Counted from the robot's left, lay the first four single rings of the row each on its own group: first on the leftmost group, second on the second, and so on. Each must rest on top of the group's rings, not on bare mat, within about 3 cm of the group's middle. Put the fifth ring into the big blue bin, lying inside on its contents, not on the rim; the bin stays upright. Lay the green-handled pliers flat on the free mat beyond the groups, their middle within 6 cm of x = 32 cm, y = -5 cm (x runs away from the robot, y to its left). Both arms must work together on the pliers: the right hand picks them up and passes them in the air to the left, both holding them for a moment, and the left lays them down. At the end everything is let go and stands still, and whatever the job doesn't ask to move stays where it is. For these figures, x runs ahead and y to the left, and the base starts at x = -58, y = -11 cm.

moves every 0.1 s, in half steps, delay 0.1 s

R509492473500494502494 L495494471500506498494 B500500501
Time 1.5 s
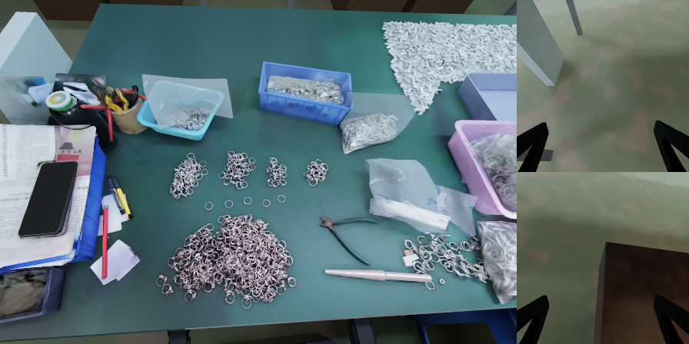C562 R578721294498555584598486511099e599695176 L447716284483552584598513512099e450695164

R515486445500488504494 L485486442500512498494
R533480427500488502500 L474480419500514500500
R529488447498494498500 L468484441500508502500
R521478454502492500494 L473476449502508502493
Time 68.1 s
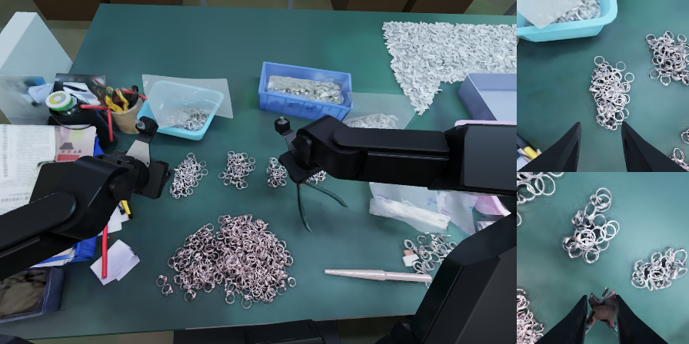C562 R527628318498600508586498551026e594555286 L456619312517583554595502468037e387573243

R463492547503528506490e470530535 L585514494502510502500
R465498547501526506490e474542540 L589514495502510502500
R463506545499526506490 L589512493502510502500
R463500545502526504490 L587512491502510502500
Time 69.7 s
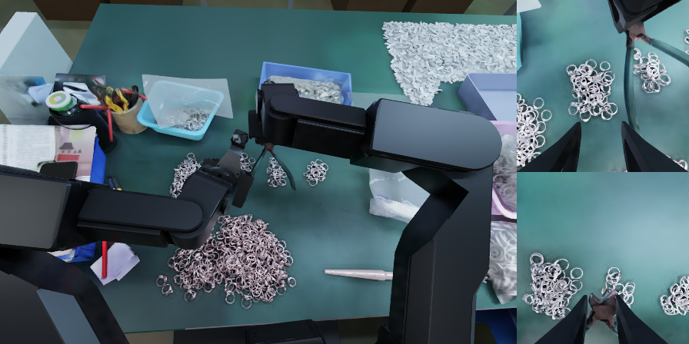C562 R511625338500599515600499506026e573565298 L492622313519578559592506462037e414569274

R488504519500512502490 L522512500
R491506511498508502490 L516510500
R495506510 L510508499
R499508506 L506508501
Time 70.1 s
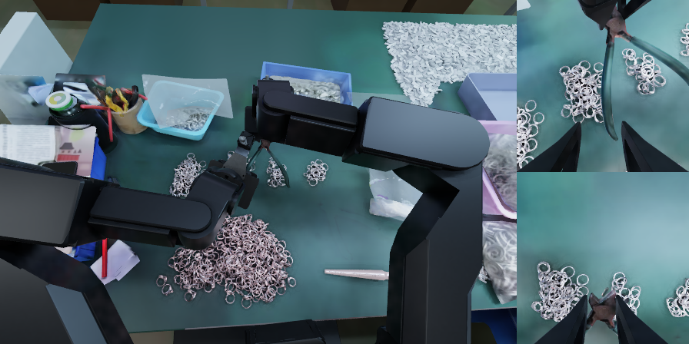C562 R509624340500599516600499501026e570565299 L494623313519578559592507462037e417570277

R501508506 L508508501
R501508506 L506506501
R501508506 L504502498
R500506504
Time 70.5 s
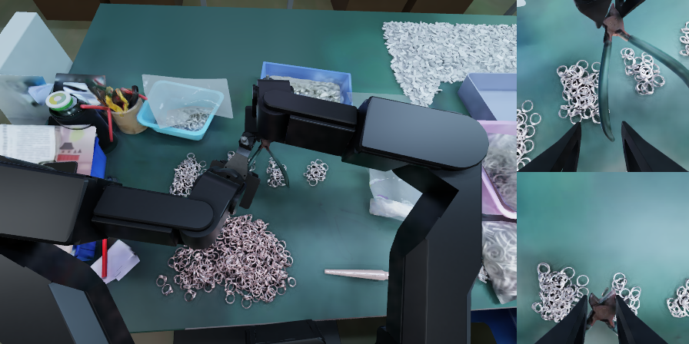C562 R509625340500599515600500500026e570566299 L495624313519579558592506461037e417570277

hold
hold
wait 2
L503508506
L507516513
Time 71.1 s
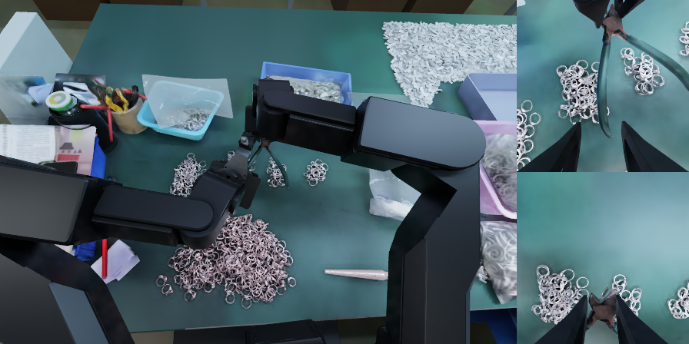C562 R509625341500599515600500500026e570566299 L495624313520579558592506462037e417570277

L507518515
L505516513
L503512512502498502500
L501514512
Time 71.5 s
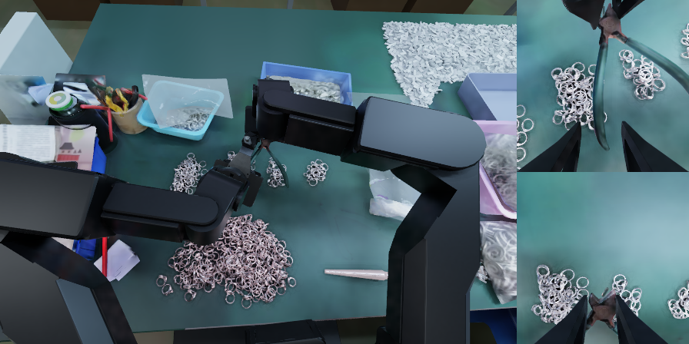C562 R509625341500599515600500500026e570566299 L497627315520579558592505462037e419572279

L501514512
L499514512
L499510508500498502463
L500506504500500502463
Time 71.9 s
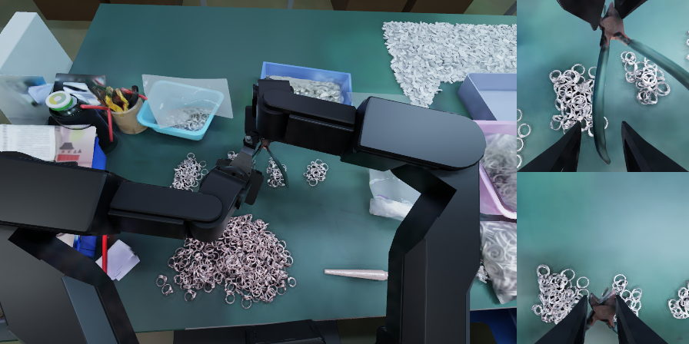C562 R509625340500599515600500500026e570566299 L497629317519579558592505462030e420573280

L500504502502500502478
L496502504502498500493
L496502504500500500493
L496502504500500500493
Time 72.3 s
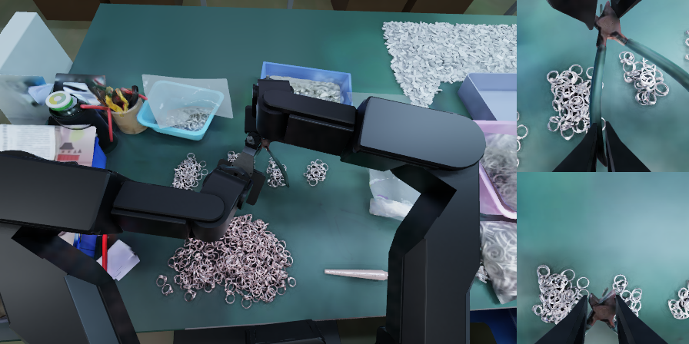C562 R509625341500599515600500500026e570566299 L498629317519579558592505462007e420573281

L494502503
L496502502
L496502502
L496502502
L496502502
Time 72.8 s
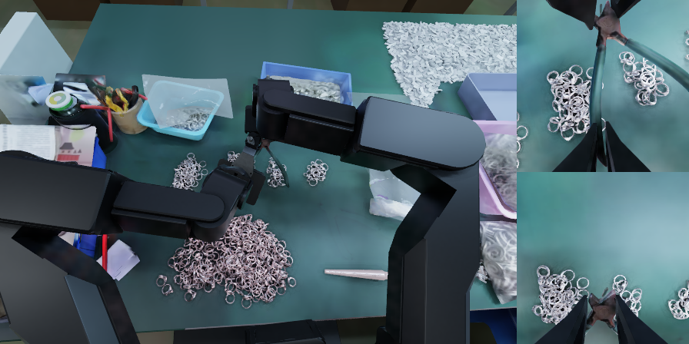C562 R509625341500599515600500500026e570566299 L498629317519579558592506462007e420573281

hold
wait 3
R500500500500498500523
R500500500500498500523
R502500500500500500520
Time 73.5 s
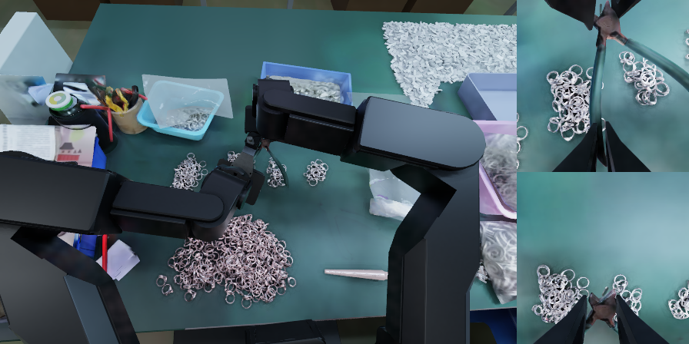C562 R509625341500599514600500500035e570566299 L498630317519579558592505462007e420574281

L504494498
L506492499
L506494499
L504496498
R511476513 L504498498
R520452524 L504498498
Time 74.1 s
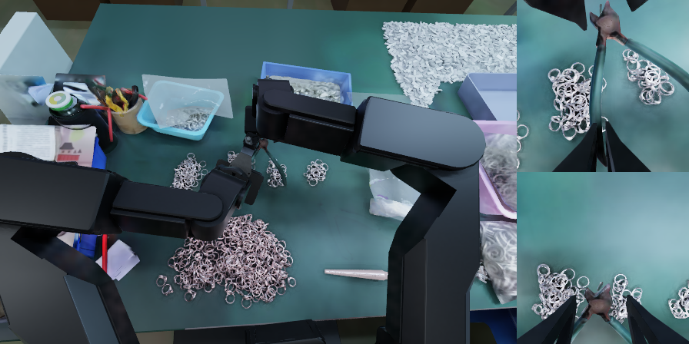C562 R508625340500599513600500501047e571566299 L497630317519579558592505462007e420574281

R548450525508500501500
R573468515510496501500
R592490501506494501500
R565496494502494498500
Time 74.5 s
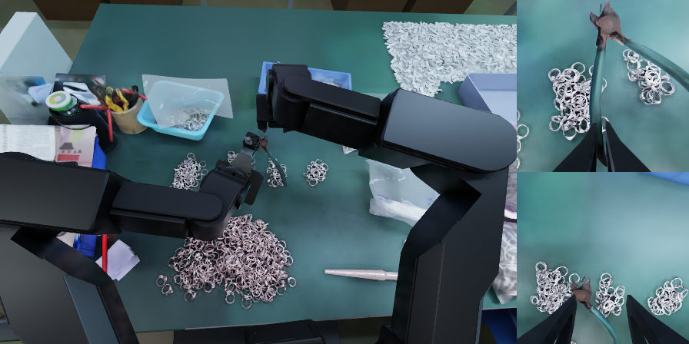C562 R517618343497599516600502505047e577562295 L497630317519579558592505462007e420574281

R555492491504492496500 L495502528498496500493
R561492492506490497500 L488506555494492501493
R581492490506490499500 L478508578494484501493e508488499
R569494495 L478504562498486502493
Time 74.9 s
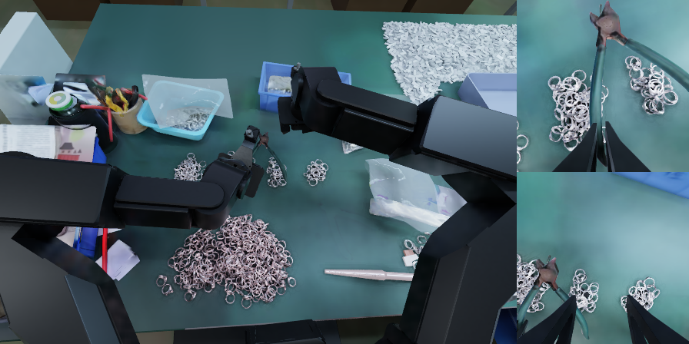C562 R528617342497598519599501512047e590561292 L497631322519581556593504464007e420574281

R563494492502494498500 L480500558496486502493
R565492492504488498500 L486506563494488501493
R583490490506492501500e569488451 L480508576494486501493
R567494495e550486459 L482506559496488502493
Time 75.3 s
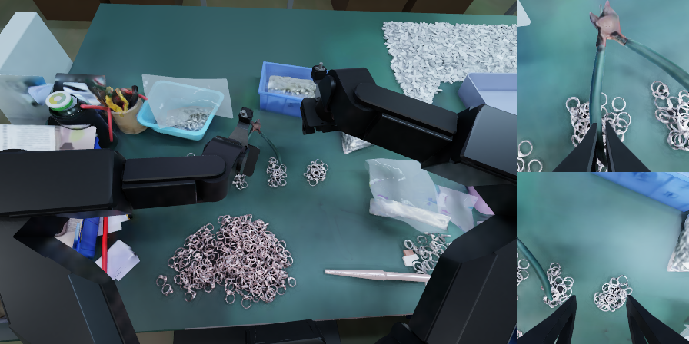C562 R540615341495598522598501518047e602561286 L494632334514583553596502470007e422573281

R562492488502496498500 L484512555496488502493
R561496490504490498500 L488518555496492502493
R575496491504494498500 L486518559496490500493
R567494493502496500500 L481522550494490499493
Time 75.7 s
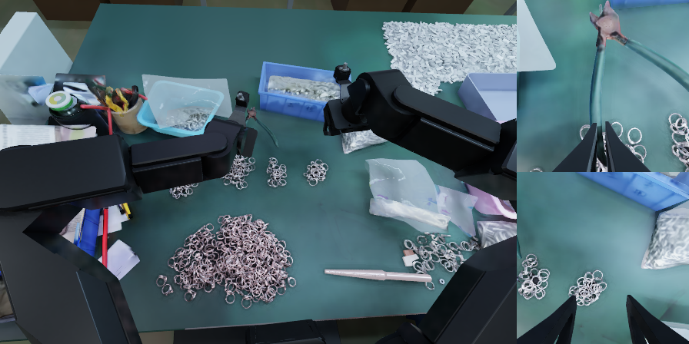C562 R553613340493597524597501523047e612560279 L492632345512584552597502476007e425573283

R533498493 L489532533496494502493
R513500495e502484484 L494536520
R504502496e493480489 L499540508
R505498494 L497536508e511506507
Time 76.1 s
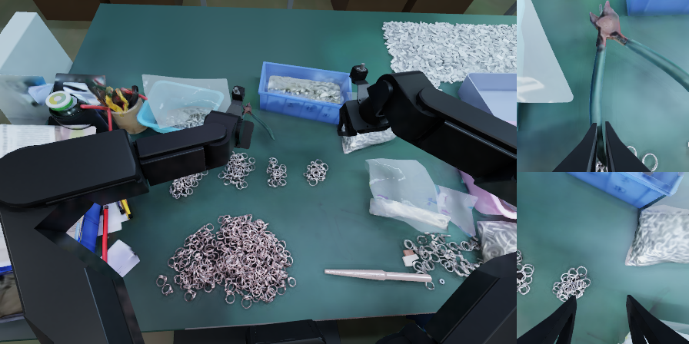C562 R560613340493597525597501524047e617560274 L490636350510585551598501479007e426575285

L497528508e512500505
R498504498 L495524506
R496504496 L499512506
R498502498 L502516502
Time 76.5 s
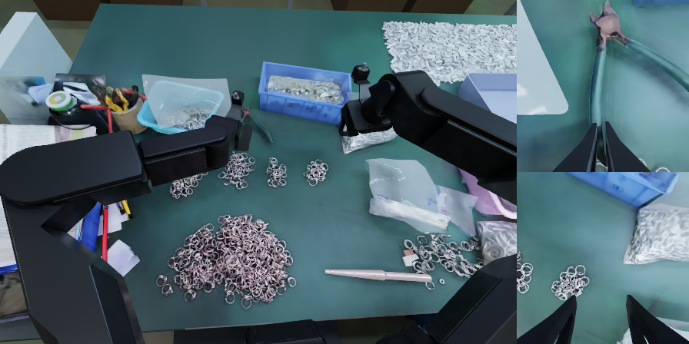C562 R560613340493597525597501524047e617559274 L489640351510585551598501479007e427576286

L502520500
L502524498
L500522498
L502516498
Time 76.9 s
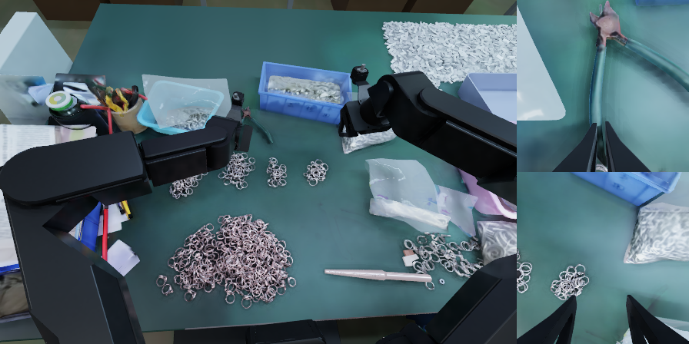C562 R559613340493597525597500525047e617559274 L490641352510585551598501479007e427577286

L500512498
L502512498
L500512498
L502512498
L500510498
L500506500
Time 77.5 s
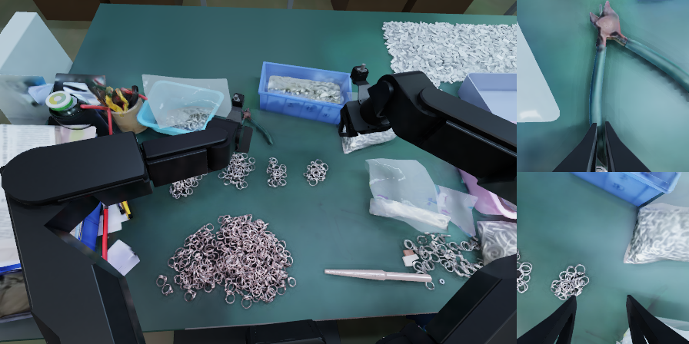C562 R559613340493597525597500525047e617559274 L490642352510586551598501479007e427578286

hold
hold
hold
L500500500500498500518
L500500500500498500518
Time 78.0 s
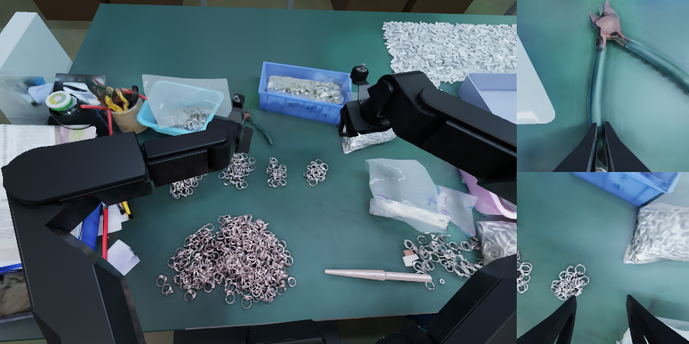C562 R559613340493597525597500525047e617559274 L490643352509586551598502479008e427578286

L502500500498500500515
hold
hold
hold
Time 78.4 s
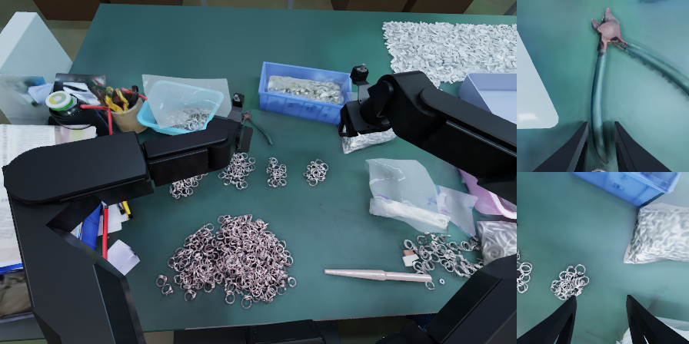C562 R559613340493597525597500525047e617559274 L490643352509586551598502480024e428577286

hold
L499480486
L495460473
L488438457
L481418448
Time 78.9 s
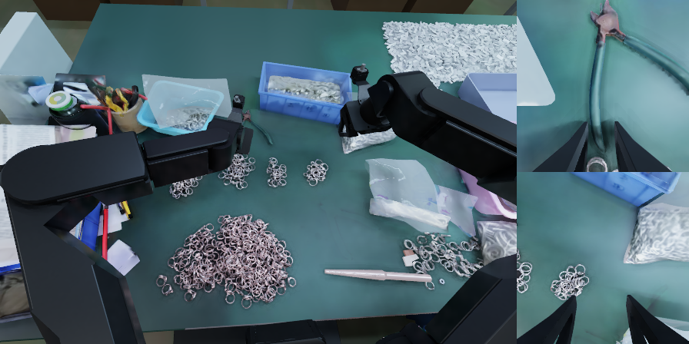C562 R559613340493597525597500525047e617559274 L490640349508587549598502480024e427575285

L469416443
L470420439
L482448458
L494474483e479498486
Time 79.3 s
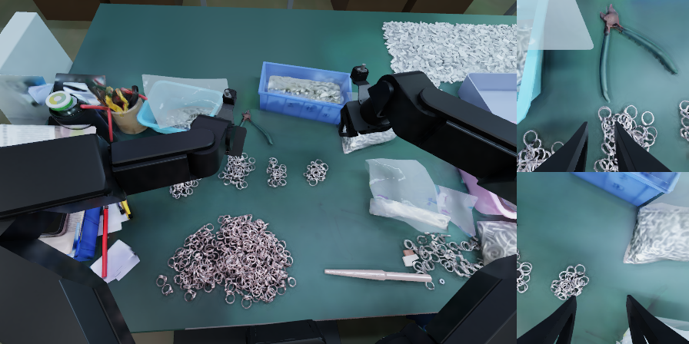C562 R559613340493597525597500525047e617559274 L485625338509586550598502480024e421567278

L497494494e488510499
L498502496
L495504493
L494500495
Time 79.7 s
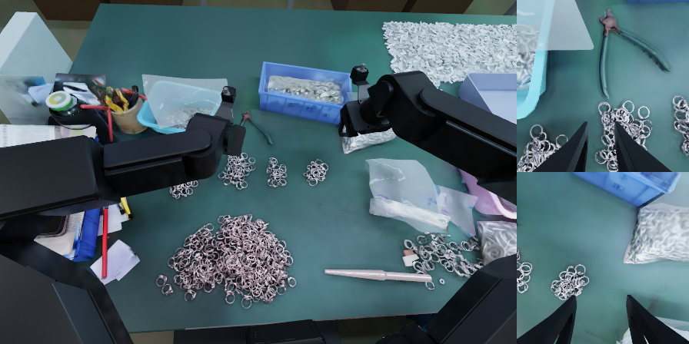C562 R559613340493597525597500525047e617559274 L485624338509586550598502479024e419567277

L494498497
hold
hold
hold
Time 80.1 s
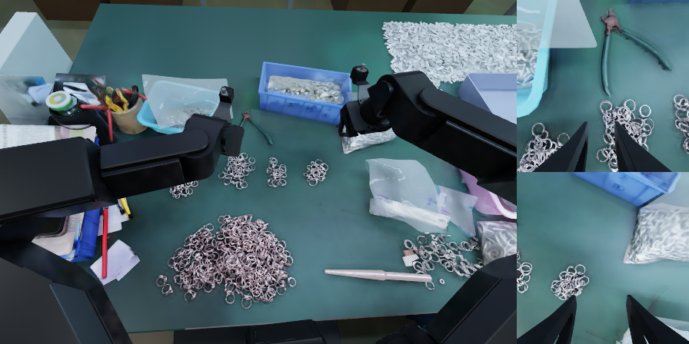C562 R559613340493597525597500525047e617559274 L484624337509586550598502480024e418567276

hold
hold
hold
hold
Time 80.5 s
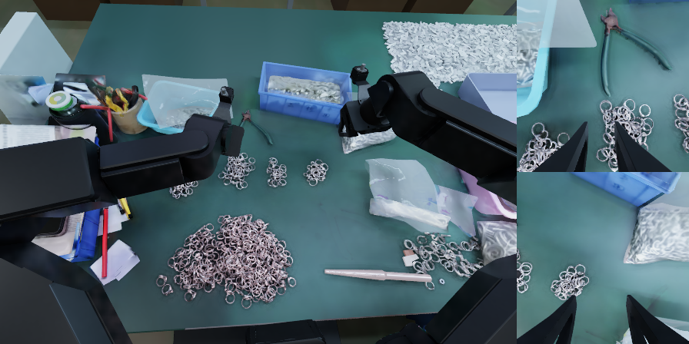C562 R559613340493597525597500525047e617559274 L484624337509586550598502480024e418567276

hold
hold
hold
hold
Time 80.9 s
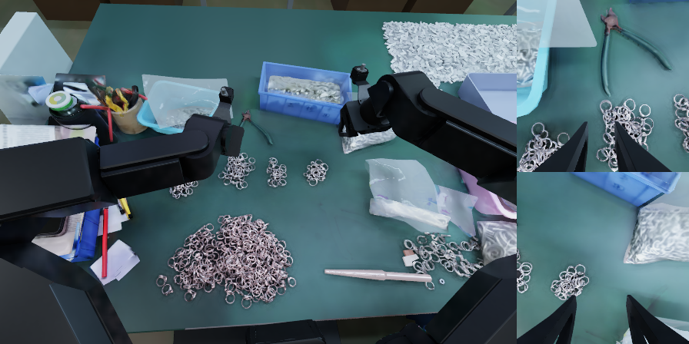C562 R559613340493597525597500525047e617559274 L484624337509586550598502480024e418567276

hold
hold
hold
hold
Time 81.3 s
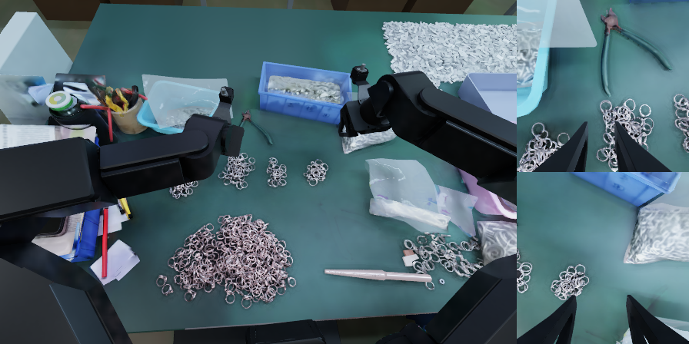C562 R559613340493597525597500525047e617559274 L484624337509586550598502480024e418567276

done
